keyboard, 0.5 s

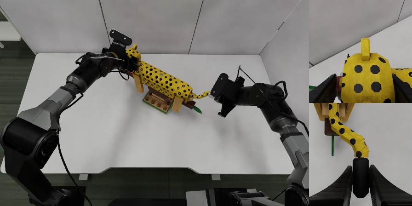R 244 645 335, -24 88 42, 50 -26 83, 19. L -88 625 494, 33 67 66, 87 6 -49, 61. Camera 856, 1 90 43, 100 -2 0

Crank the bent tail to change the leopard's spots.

R> a6 r7 s9 x6 L> x40
